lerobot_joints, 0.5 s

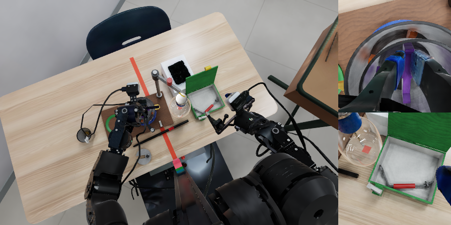R joints -56 39 22 125 37 9 -21, 206 -216 190, 75 24 -62, 31 -95 0, 92. L joints -35 -14 50 71 -40 19 62, 345 40 85, 32 -18 -93, -32 -95 8, 7. Camera 144 1 770, 18 -8 -98, -41 -91 0
{"right_j1.pos": -55.8, "right_j2.pos": 38.8, "right_j3.pos": 21.8, "right_j4.pos": 125.2, "right_j5.pos": 37.4, "right_j6.pos": 9.4, "right_j7.pos": -20.9, "right_grip.pos": 99, "left_j1.pos": -34.6, "left_j2.pos": -13.5, "left_j3.pos": 49.7, "left_j4.pos": 70.6, "left_j5.pos": -39.8, "left_j6.pos": 18.9, "left_j7.pos": 61.7, "left_grip.pos": 8}

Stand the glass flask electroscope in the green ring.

{"right_j1.pos": -55.8, "right_j2.pos": 38.8, "right_j3.pos": 21.8, "right_j4.pos": 125.2, "right_j5.pos": 37.4, "right_j6.pos": 9.4, "right_j7.pos": -20.9, "right_grip.pos": 100, "left_j1.pos": -34.7, "left_j2.pos": -13.5, "left_j3.pos": 49.6, "left_j4.pos": 70.5, "left_j5.pos": -40.2, "left_j6.pos": 18.8, "left_j7.pos": 62.2, "left_grip.pos": 24}
